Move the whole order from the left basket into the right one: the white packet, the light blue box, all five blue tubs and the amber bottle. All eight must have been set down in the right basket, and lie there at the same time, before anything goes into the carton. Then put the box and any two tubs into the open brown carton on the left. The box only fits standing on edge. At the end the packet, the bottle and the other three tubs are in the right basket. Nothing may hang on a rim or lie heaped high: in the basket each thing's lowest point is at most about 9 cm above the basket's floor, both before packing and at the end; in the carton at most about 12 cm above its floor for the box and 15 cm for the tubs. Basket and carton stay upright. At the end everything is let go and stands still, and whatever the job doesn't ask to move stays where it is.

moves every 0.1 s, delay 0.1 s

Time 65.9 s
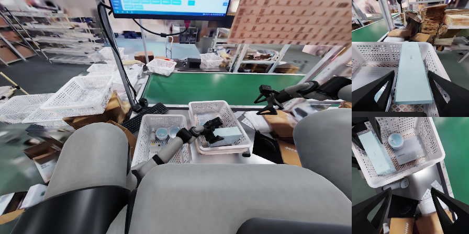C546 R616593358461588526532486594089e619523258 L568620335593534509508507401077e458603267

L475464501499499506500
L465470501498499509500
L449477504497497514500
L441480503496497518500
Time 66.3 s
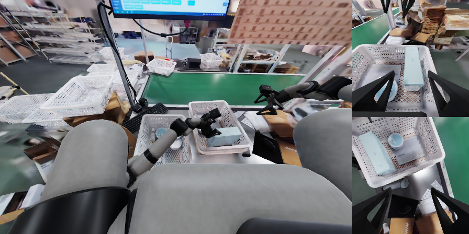C546 R616593358461588526532486594089e619523258 L555607336588545510510504401077e448598270

L437479503496497519500
L437477503497497519500
R491500499499499499500 L436478502496496519500e457454516
R482501498499498498500 L436479501496496518500e446429518
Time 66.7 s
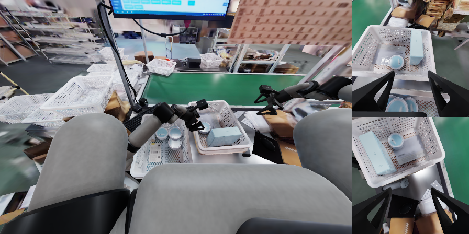C546 R616593357461589526533487594089e619523258 L529600337573567510515499401077e432582276

R462503496499496496500 L434480501497494517500
R452505495498496494500 L429481504498491518500
R442504494498495494500 L430483500498490516500
R438504496498495494500 L431485497498489513500e470409470
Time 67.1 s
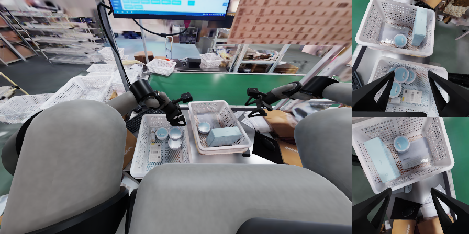C546 R598596356467592521527488596089e619525259 L503593337557582511524496403077e414551275

R433506495498494494500 L429487495498487512500e479409459
R431506495498494495500 L428489493498486511500
R430505493497493495500 L428490490498485510500
R429505493497493495500 L428492488498484509500
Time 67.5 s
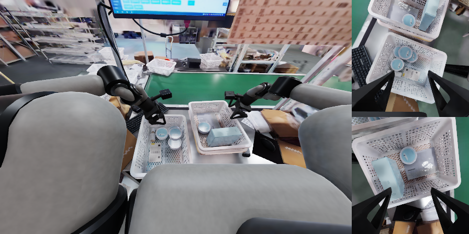C546 R573600354476596515519489598089e617535266 L476589334544588516541496409077e409520260

R428502494498493496500 L431493485499483507500
R428500496498493496500 L431494483499482505500
R429498497498493495500 L430493483499481505500
R430498498499494494500e460500547 L429492484499481505500e520475465
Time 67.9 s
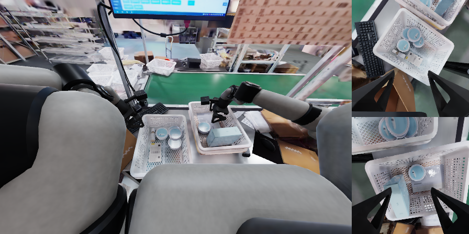C546 R546604351483598508510494599089e608546281 L450587327533591523562497421077e415499244

R432498498499494494500 L433493483499482504500e516484470
R432498498499493494500 L436490486500483504500
R431499497499494494500 L437490485500483503500
R430502494498494494500 L439494482498483502500
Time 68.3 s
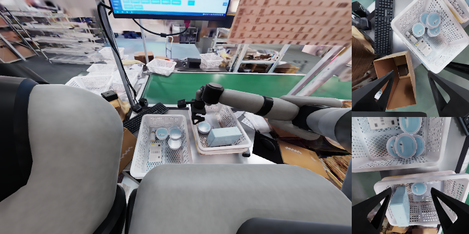C546 R520607349492600504503496600089e589547298 L423586321523593528579499439077e421492234

R435508494498494495500 L451495485498486502500
R441515495498494495500 L461496488499489502500
R456529494498495496500e453507512 L474498491499493500500
R467538495498497497500e463514505 L481497493499495500500e499501496
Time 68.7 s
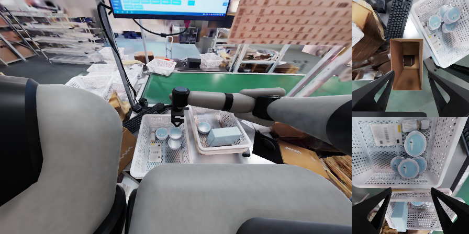C546 R497613348499600501496499600089e568549307 L406584317515594531588501453077e423490232

R482540497 L492499496e499502496
R490538497
R496528498 L501497501
R499521498 L500497500
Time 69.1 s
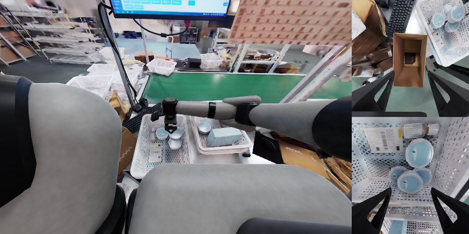C546 R493629347501600499496501600089e560555307 L404585315515594530589500455077e423491231

R499509499 L500497500
R499502500 L500498500
hold
hold
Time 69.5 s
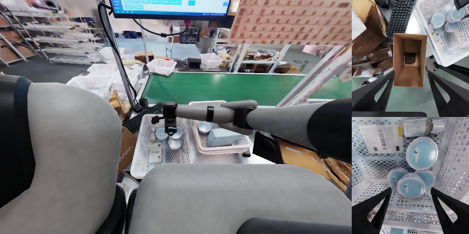C546 R492631347500600499496501600089e559558307 L404585315515594530589500455077e423491231

hold
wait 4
R498509500
R497518499501499500500
R498525496
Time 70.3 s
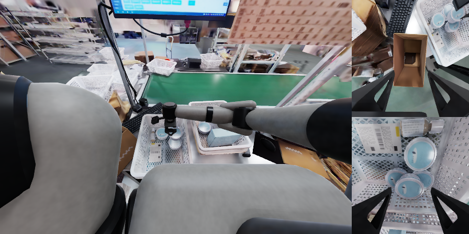C546 R492634348501600501494499600089e558560306 L404585315515594530589500455077e423491231

R500527496
R502523499
R503518499
R502508500
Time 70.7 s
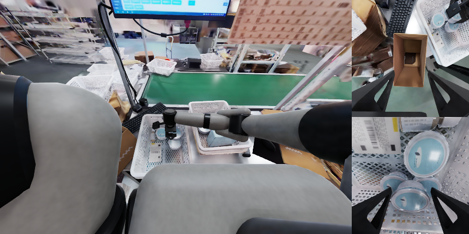C546 R493644347501600501493500600089e557565304 L404585315515594530589500455077e423491231

hold
hold
R499498501
R500498501
R500498501
R500498501
R500498501
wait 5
R500498500500500500494
R500499499500500500494
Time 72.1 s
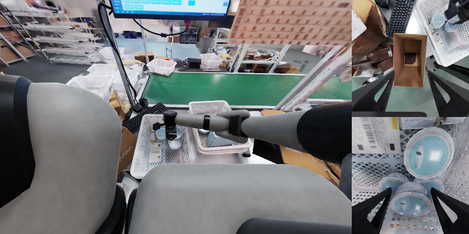C546 R493645347501600500494500600087e557566304 L404585315515594530589500455077e423491231

R500499499499500500488
R500499500500500500488
R500499499500500500494
R500499499499500500494
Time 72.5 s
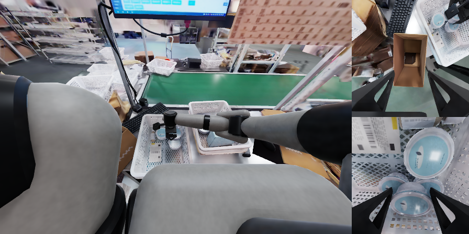C546 R493645347501600500494500600084e557566304 L404585315515594530589500455077e423491231

R500499500500500500494
R500499499500500500504
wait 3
R500489500
R500479500
R500459501
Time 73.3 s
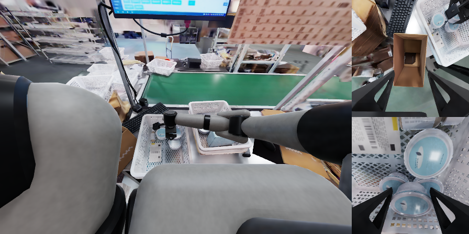C546 R492642347500600501494499600084e558563305 L404585315515594530589500455077e423491231

R501445500
R503438502
R506439502
R518451505501500499500
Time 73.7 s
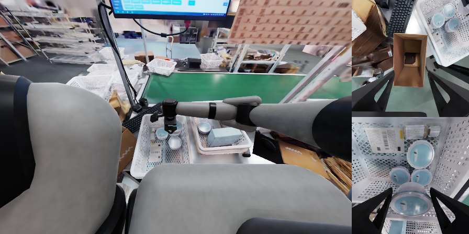C546 R493620346500600500493500600084e563552307 L404585315515594530589500455077e423491231

R527461508
R545478510
R557488512501500499500
R568495514
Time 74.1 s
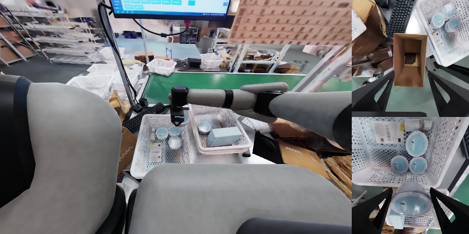C546 R507609350500600503492497600084e575542305 L404585315515594530589500455077e423491231

R572498514
R572499514501502500500e547483473
R571500513e543482471
R571499513502501499500
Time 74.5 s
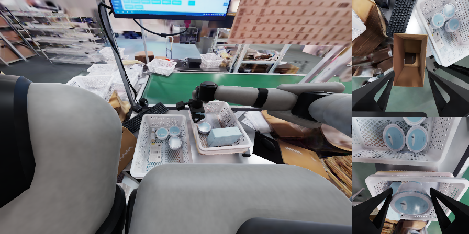C546 R535610354500600501492499600084e593537295 L404585315515594530589500455077e423491231

R570496516503501499500
R569501514502501500500
R567505513502501500500
R559520510
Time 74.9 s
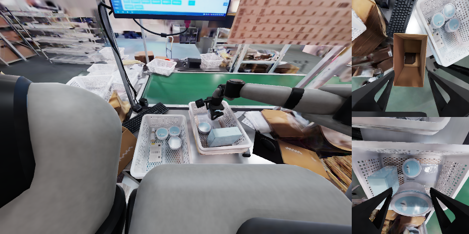C546 R561609361500600506491494599084e604534285 L404585315515594530589500455077e423491231

R547528508
R528542506
R517551505
R505550503
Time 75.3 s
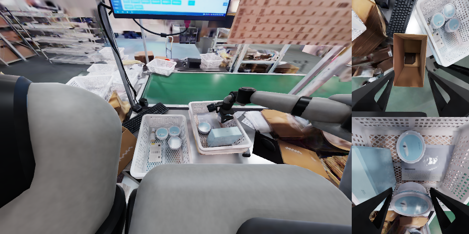C546 R576624363501600506493494600084e606539283 L404585315515594530589500455077e423491231

R498545502
R496533503
R498523505
R499516505
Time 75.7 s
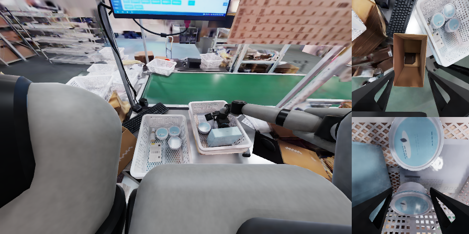C546 R575640363501600505493495600084e604548285 L404585315515594530589500455077e423491231

R500514504
R500507503
R500501503
R500497504
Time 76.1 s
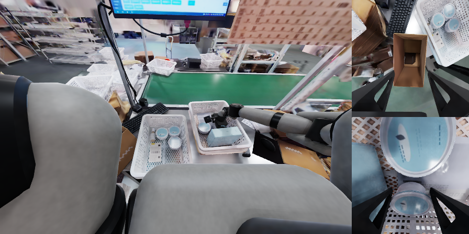C546 R575645363500600505493495600084e603551286 L404585315515594530589500455077e423491231

R501497504
R501497504
R501497504
R500498503
R500498502
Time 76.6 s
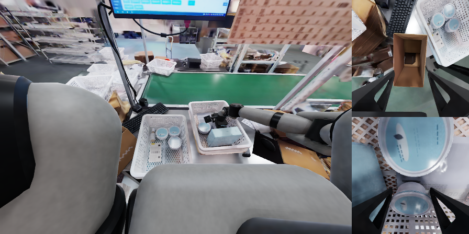C546 R575644364500600505492495600084e602551286 L404585315515594530589500455077e423491231

R500498501
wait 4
R500499500501500500514
R500499500501500500506
R500499499500500500505
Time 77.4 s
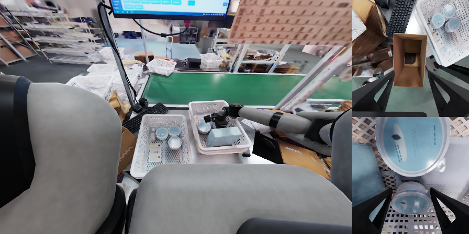C546 R575644364500600507492493599088e602551286 L404585315515594530589500455077e423491231

hold
hold
hold
R499491497
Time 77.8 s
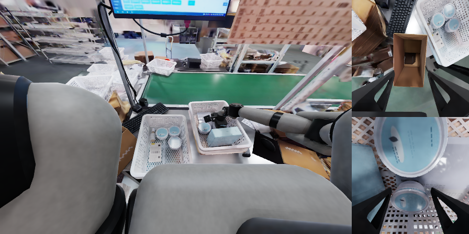C546 R575644364500600507492493599089e603550286 L404585315515594530589500455077e423491231

R497481497
R496468499
R496463496
R499452496
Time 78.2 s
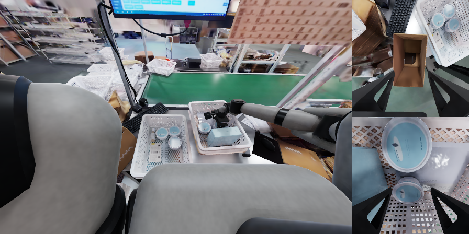C546 R573633365500600509492491599089e605545284 L404585315515594530589500455077e423491231

R501444496
R495447495499498499500
R487456492499497499500
R470473484498494500500
